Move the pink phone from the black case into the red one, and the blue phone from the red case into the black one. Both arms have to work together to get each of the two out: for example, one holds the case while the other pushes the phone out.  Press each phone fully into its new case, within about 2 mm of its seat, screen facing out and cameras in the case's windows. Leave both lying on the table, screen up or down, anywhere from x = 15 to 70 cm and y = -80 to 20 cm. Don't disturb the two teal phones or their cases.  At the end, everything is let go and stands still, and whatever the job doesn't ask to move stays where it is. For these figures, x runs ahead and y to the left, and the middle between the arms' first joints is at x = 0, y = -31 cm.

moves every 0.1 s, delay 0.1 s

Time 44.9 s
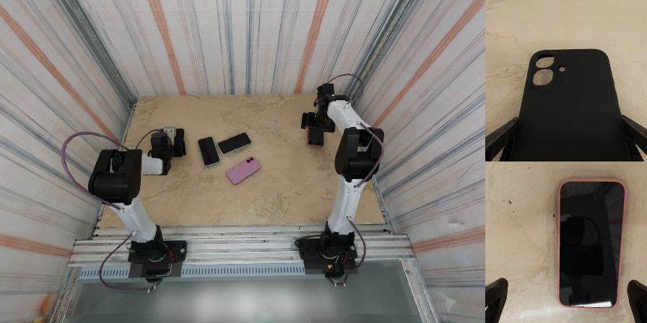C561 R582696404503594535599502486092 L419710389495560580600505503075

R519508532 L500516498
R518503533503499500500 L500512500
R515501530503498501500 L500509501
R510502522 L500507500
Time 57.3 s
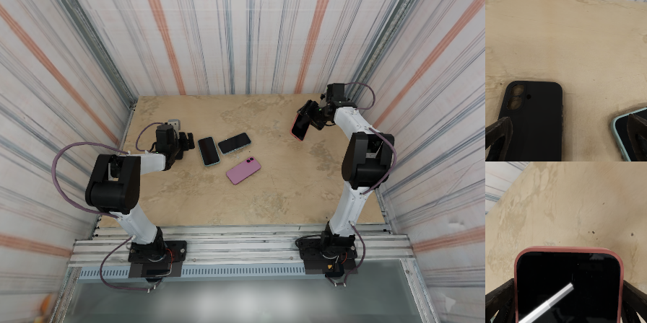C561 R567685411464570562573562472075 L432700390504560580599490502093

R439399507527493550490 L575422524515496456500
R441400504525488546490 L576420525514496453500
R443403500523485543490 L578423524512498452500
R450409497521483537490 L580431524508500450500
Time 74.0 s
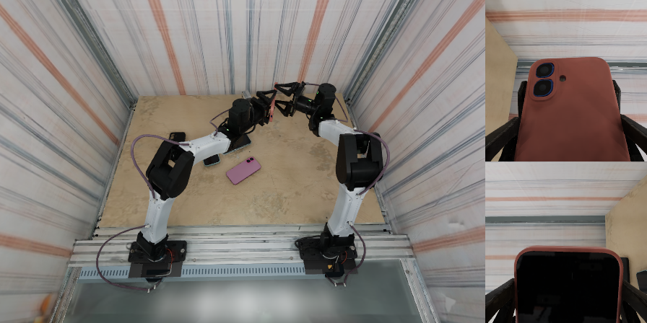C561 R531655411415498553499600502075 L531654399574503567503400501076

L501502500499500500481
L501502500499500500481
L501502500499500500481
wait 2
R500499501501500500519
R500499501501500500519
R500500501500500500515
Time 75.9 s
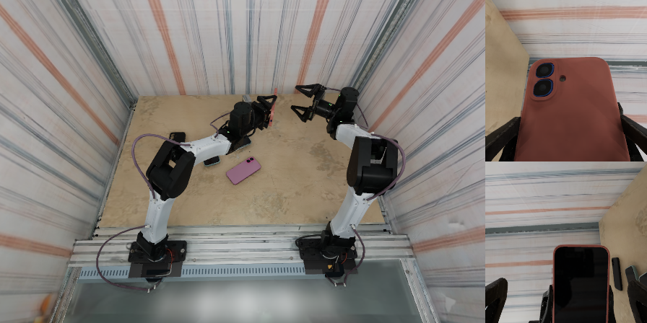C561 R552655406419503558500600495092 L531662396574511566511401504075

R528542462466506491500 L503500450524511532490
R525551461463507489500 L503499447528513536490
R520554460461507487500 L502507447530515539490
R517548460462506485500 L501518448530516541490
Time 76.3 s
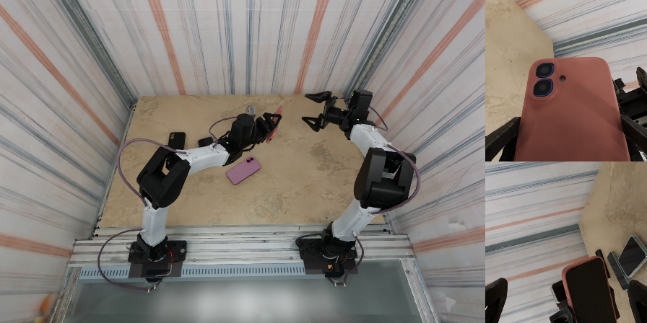C561 R560660396424524560507595471092 L531669380576525560541410486075

R512540458465504483500 L500528450530518541490
R509536455466503482500 L499533450530520541490
R503536452466501481500 L499535452530521540490
R498535450465499480500 L499534453530523538490
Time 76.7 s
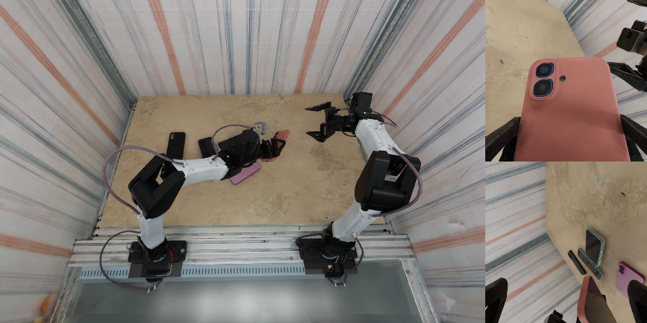C561 R564669387433551554517581444092 L530681363575542552565438456075

R492533449466497479500 L500530457529523535490
R486532448466495479500 L499529461528523532490
R484532446465494479500 L498525467525521527490
R483532446465493479500 L498522472523519524490
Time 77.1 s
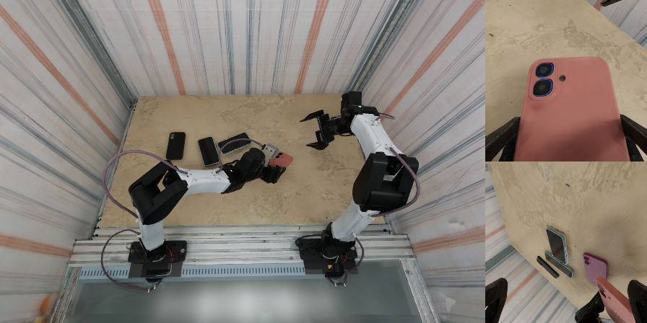C561 R561674377444574537532561427092 L529694349570556545566475429075

R483532448465493480500 L498518479519516519490
R484535449465494481500 L499516484516513515490
R487536454467497483500 L498519492511509511490
R489534457470498485500 L497523497508505508490
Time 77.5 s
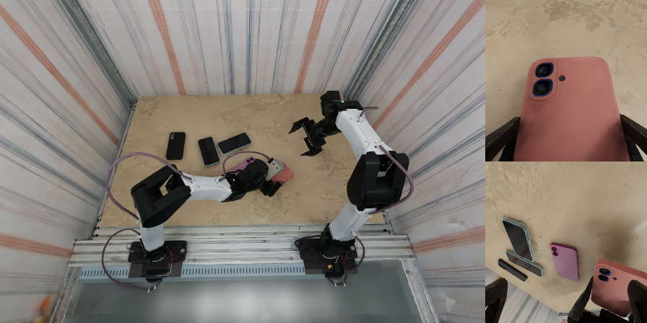C561 R552678367455588516547539421092 L528700342567561543555498417075

R492529463475500488500 L498524501505503505490
R493526467478500490500 L500526502504502503490
R493526469480500491500 L501521502503501502490
R492529468480500491500 L502513502
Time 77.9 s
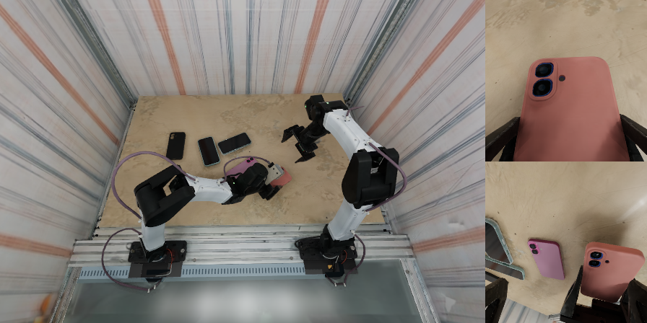C561 R546681362461592506551527418092 L526705342565563543553504415075

R492532466479501492500 L503506502
R492534466480501492500 L504505502
R492534469481501493500 L503506502
R491533472483501493500 L502507502
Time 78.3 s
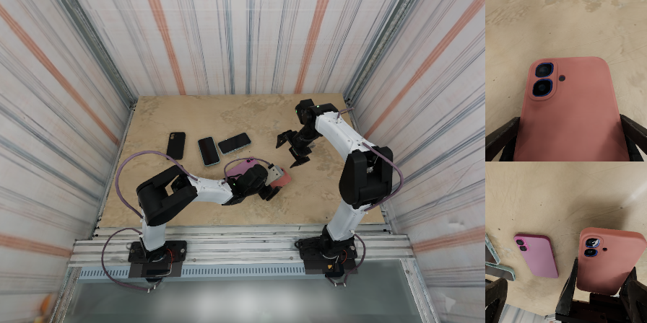C561 R541685357463593499552520417092 L526706342565563544553504415075

R493531475484501493500 L502507502
R495530476485501493500 L502507502
R500526479486501494500 L502507502
R504523481487501494500 L502507502
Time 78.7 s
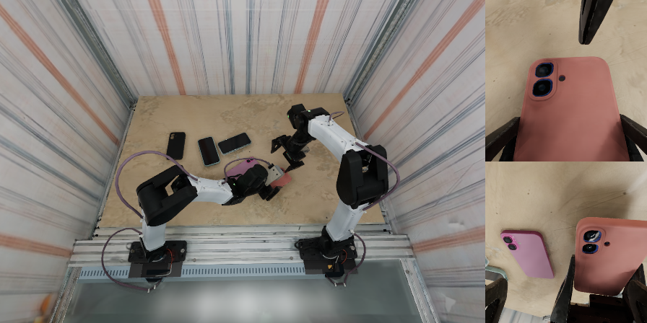C561 R537688355464593496552516416092 L526706342565562544553504415075

R506521482487501494500 L502507502
R507521482487500494500 L502507502
R507521482487500494500 L501505501
R507521482487500493500
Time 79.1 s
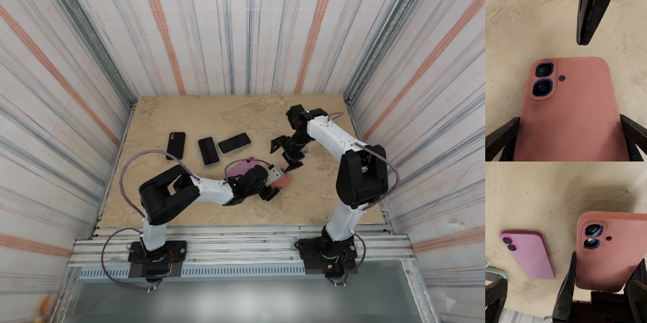C561 R536688355464593496551516415092 L527708342564563544552506415075

R507521482487500493500 L501499501
R507520481487500493500
R507520481488499494500
R507520481488499494500
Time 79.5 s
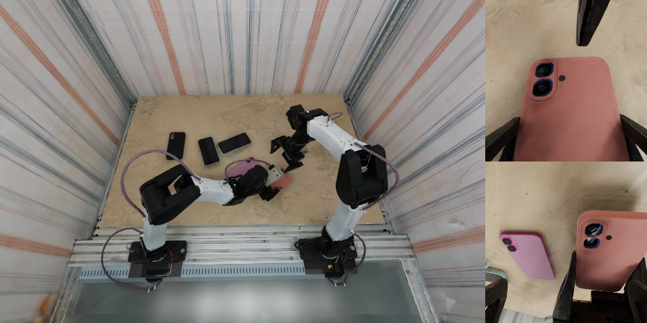C561 R536689355464593496551516415092 L527708342565562544552506415075

R506520481488499494500
R506519481488499494500
R506519481488499494500
R507519481487499494500
R507519481487499494500
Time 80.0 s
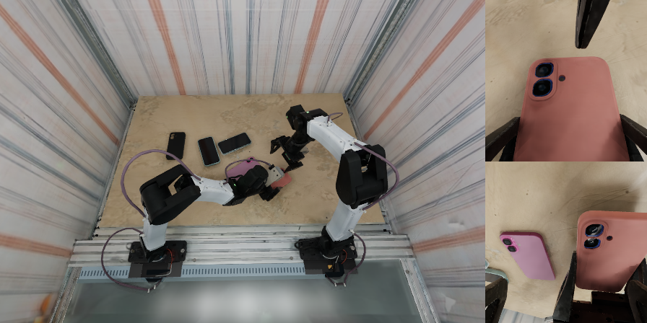C561 R536689355464593496551515415092 L527708342565562544552506415075

R507517482488499494500
R507513482489499495500
R506512482490499495500
R506512482490499495500
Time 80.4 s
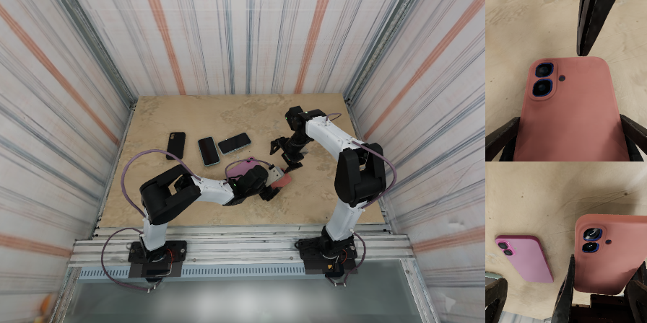C561 R536690355465593494551514415092 L527708342565562544552506415075

R506512482490499495500
R506512482490499495500
R507511483490499495500
R506510484490500495500
R506507486492500496500
R505504488494500497500
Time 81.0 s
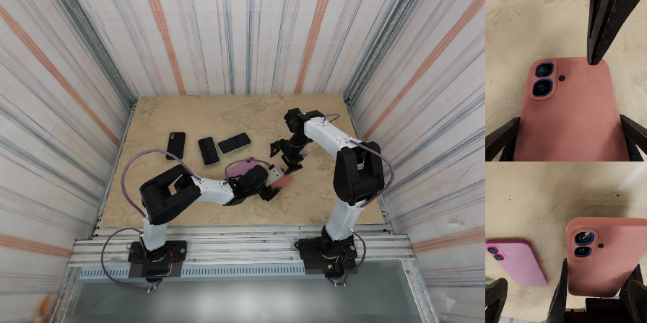C561 R537692353467594490552510415092 L527708342565562544552506415075

R504503489494500498500
R504503489494500498500
R503502490494500498500
R504502490494500498500
R504504490495500498460
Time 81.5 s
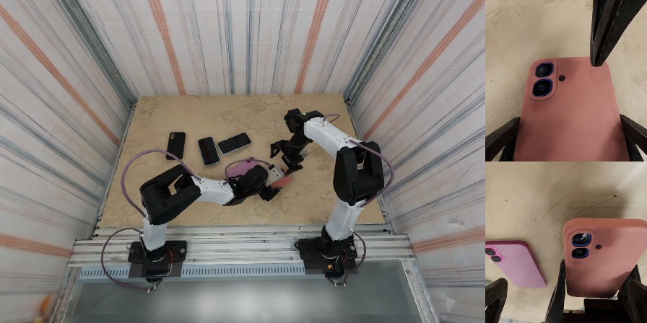C561 R537693353467594490552509415092 L527708342565562544552506415075

R504506491495499498460
R504508491495499498460
R504510493495499498460
R504513494495498498460
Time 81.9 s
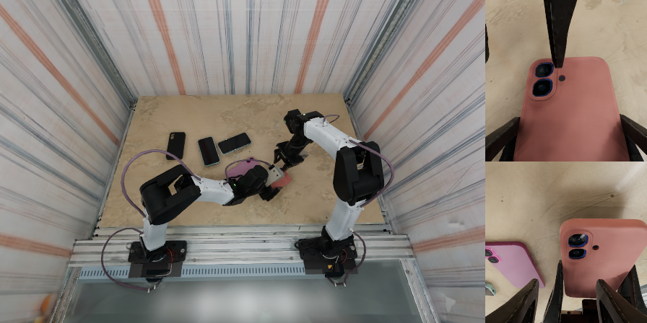C561 R537693352468594489552508415034 L527708342565562544552506415075

R504515495496498498475
R503514496497497499493
R503512498499497499500
R502510500
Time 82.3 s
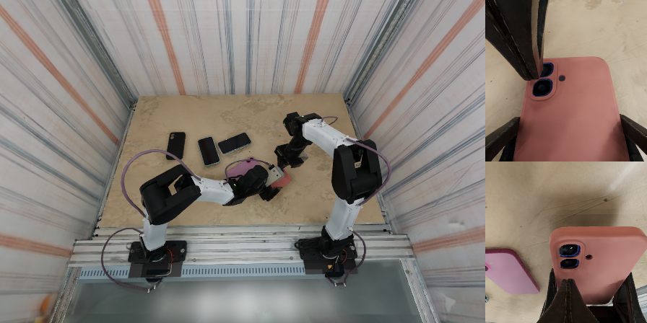C561 R538696351469594486552504415000 L527708342565562544552506415075

R502509500
R502507500
R502506500
R502505499
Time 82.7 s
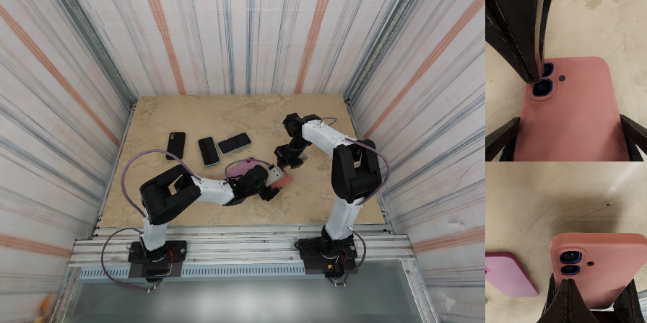C561 R538698351469594486553505415000 L527708342565562544552506415075

R502505499
R502505499
R502505499
R502505499
R502505499
R502504499
R502502499
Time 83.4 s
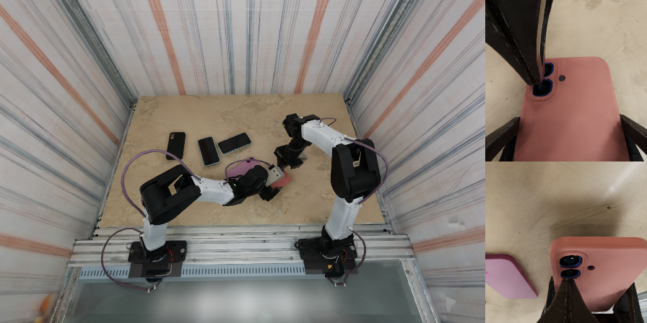C561 R538699351469594485554504416000 L527708342565562544552506415075

hold
hold
hold
hold
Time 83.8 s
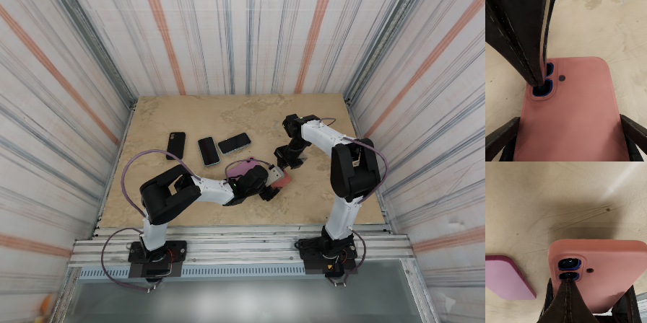C561 R538699351470594485554504416000 L527708342565562544552506415075

R501504500
R501507501499499500500
R500509501 L501498501
R500509501 L501496501500500499490
R500508501 L503494502501500498490
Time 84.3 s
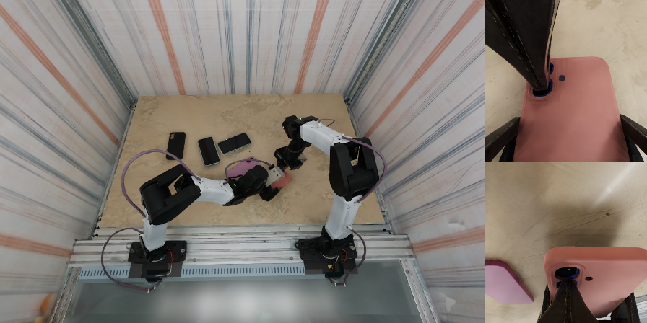C561 R538701350470594483555503417000 L527708342565562544552506415075

R501508501 L503491502501500497490
R501508501 L505487503502500496490
R501508502 L506484504503500495490
R501509501 L509478505504500493490
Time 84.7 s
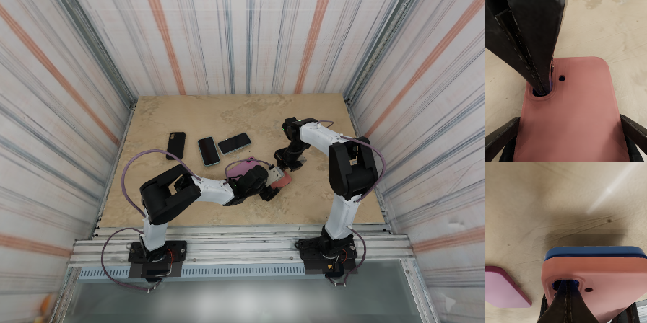C561 R538703350470594483556503417000 L527708342565562544552506415075

R502511501499500499500 L511471507505500491490
R503513501 L513463509507500489490
R505514501 L516454511509500486490
R506515501498500498500 L519445512510500484490
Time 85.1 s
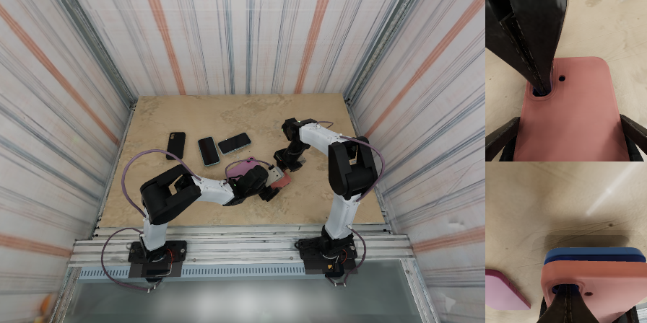C561 R538704350470594483556503417000 L527709342564563544552506415075

R507516501498500498500 L522436514512500481490
R508516501497501497500 L524430515514500479490
R508516501498501497500 L525423517515500477490
R508515501498501497500 L526422517515500477490
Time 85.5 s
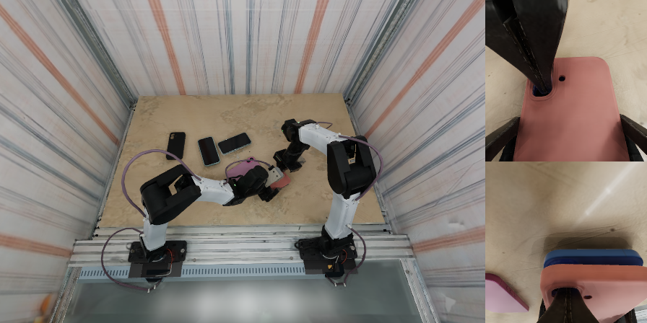C561 R538705350470594482557503418000 L526709342563564544552506415075

R508514501498501497500 L526422517515500477490
R508514501498501497500 L526422516515500476490
R508513501499501497500 L526422517515500476490
R508513501499501496500 L526422517515500476490
R508513501499501496500 L526422517515500476490
R508513501499501496500 L527422516515500476490
R508513501499501496500 L526422516515500476490
R508513501499501496500 L526423516515500477490
R509515501498501496500 L527416518516500475490
R510517501498501496500 L529409519518500473490
R510516501498501496500 L529409518518500473490
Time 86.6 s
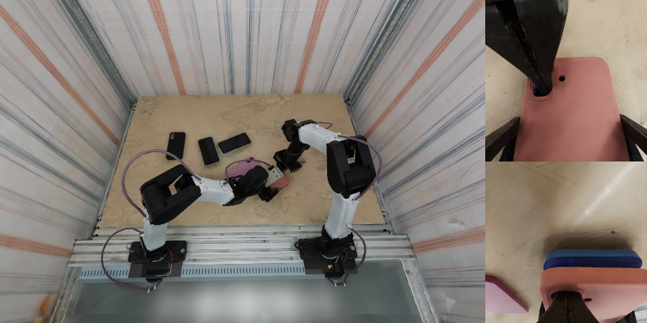C561 R538706350470594482557502418000 L526709342564563544552506415075

R509513499498501496500 L526414516516500475490
R509513499498501496500 L526414517516500475490
R508513499498501496500 L526414517516500475490
R508513499498501496500 L526414517516500475490
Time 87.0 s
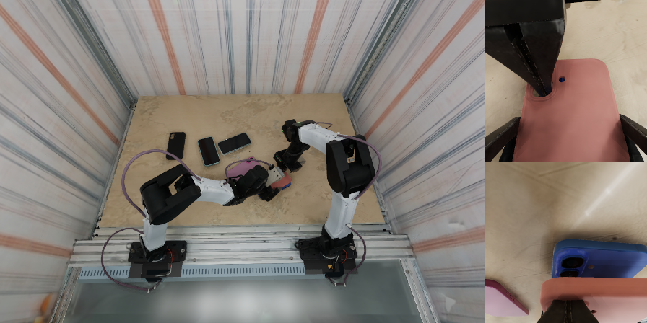C561 R539707351470594482557502418000 L527708342565562544552506415075

R509513499498501496500 L526414516516500475490
R509513499498502496500 L526414516516500475490
R508513499498501496500 L526415516516500475490
R506504499499502497500 L523425514514500478490
R503495499500502498500 L520435512512500481490
R501486500500502499500 L517446510510500484490
R498477501501502500500 L514456508508500487490
R502464503 L511467506506500490490
R505453505 L507479504504500493490
R510443507504502502500 L503492501501501497490
R513438507506502503500 L498508496498502502490
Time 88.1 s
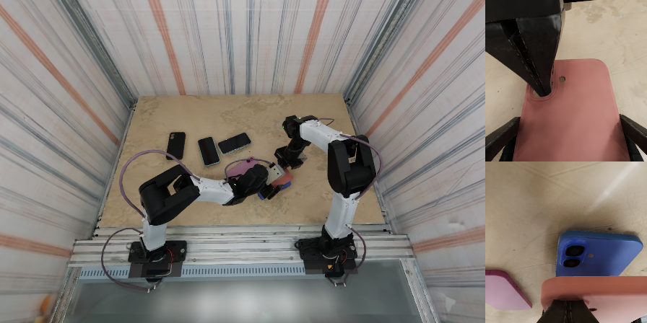C561 R539703352472594482557502418000 L528705343566558547553507416075

R514439506510501505500 L493521492495502506490
R513442504513501506500 L489532488492502509490
R509451501512500506500 L488532488492502509490
R506459501511500506500 L488532488492502509490
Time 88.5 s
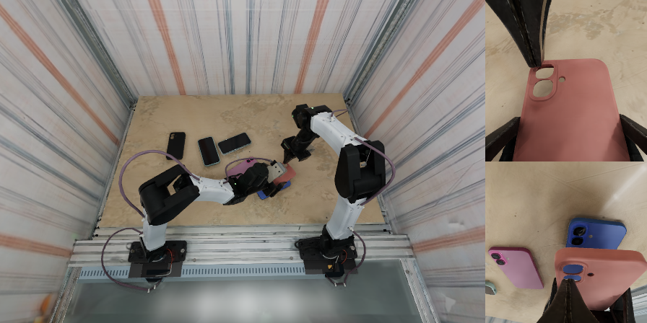C561 R544689356469595492555511418000 L530701345569553549554507416075

R502470499507500505500 L488532489492502509490
R500476499505500505500 L488532488492502510490
R498479498503500504500 L488532488492502510490
R498479498503500504500 L489532488492502510490
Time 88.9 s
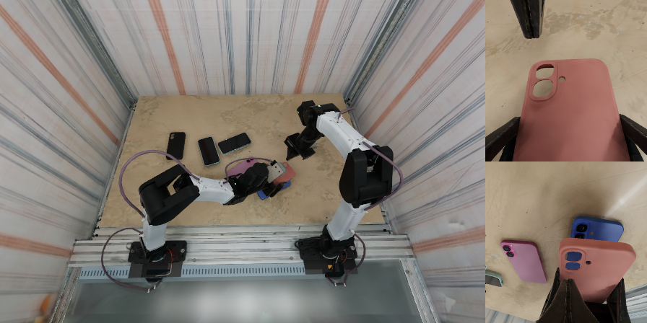C561 R546685356468595496556516419000 L530701345569553549554507416075

R498479498503501504500 L488532489492501510490
R498479498503501504500 L488532489492501510490
R498479498503501504500 L488532489492502510490
R498479498503501504500 L488532489492502509490
R498479498503501504500 L488532488492502509490
R498479498503501504500 L489532488492502510490
R497480499503501504500 L488532488492502510490
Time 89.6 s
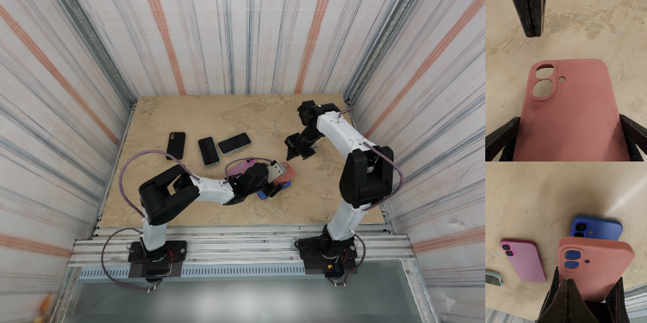C561 R546684356467594496556516419000 L530701345569553549554507416075

R497485500503501503500 L488532489492501510490
R498493500 L488532489492501510490
R499498500 L488532489492502509490
L488532489492502509490
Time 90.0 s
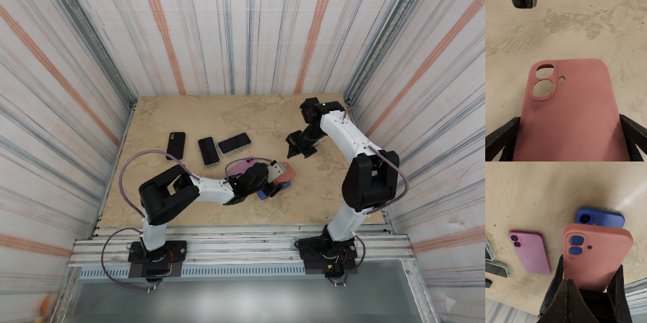C561 R545680356465594499555520419000 L530701345569553549554507416075

L488532488492502509490
L489532488492502510490
L489532488492502510490
L488532488492502510490
L488532489492501510490
L488532489492501510490
L488532489492502510490
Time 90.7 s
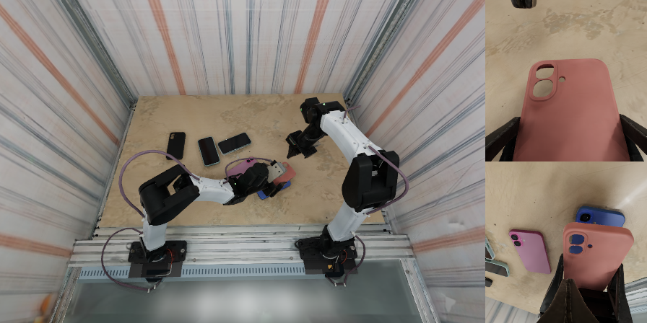C561 R545680356464593499555520419000 L530701345569553549554507416075

L488532489492502509490
L488532488492502509490
L489532488492502510490
R500500510499499502500 L488532488492502510490
R500500520499498504500 L488532489492501510490
R495506534498496506500 L488532489492501510490
R491518540495494508500 L488532488492502510490
R482528535493492508500 L488522489492502510490
